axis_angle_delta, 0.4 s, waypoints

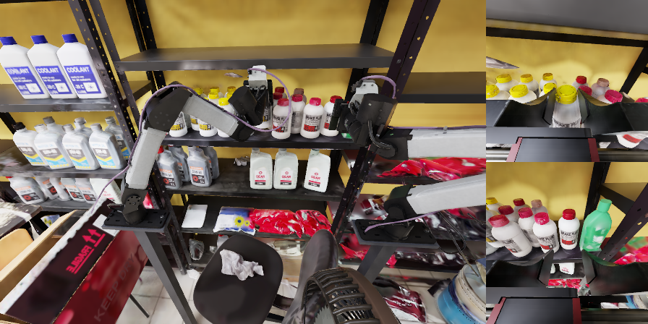R 277 -279 134, 100 -4 2, -4 -100 -1, 62. L 406 2 187, 93 -9 36, -11 -99 6, 47. Camera -416 -8 443, 80 9 -59, 9 -100 -3

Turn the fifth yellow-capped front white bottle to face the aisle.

right position: -0.1 -0.1 0.0; rotation: -0.65 0.57 -0.50 0.3; gripper: 6.3
left position: -0.3 -0.6 -4.4; rotation: 0.86 0.50 0.09 3.7; gripper: 2.8
